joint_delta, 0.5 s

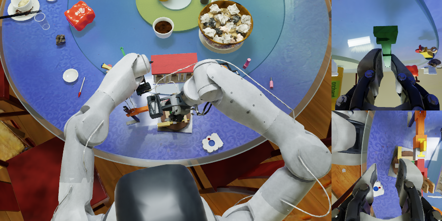R joints -138 61 155 -90 40 -47 66, 369 -16 280, -11 49 -86, 98 19 -1, 30. L joints -8 -90 43 -39 117 -46 32, 671 155 74, 45 21 -87, -41 91 0, 12. Camera 58 -22 1139, 36 1 -93, 1 -100 -1

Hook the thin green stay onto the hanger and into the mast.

R500500500500500500500501 L340591536341539508570488
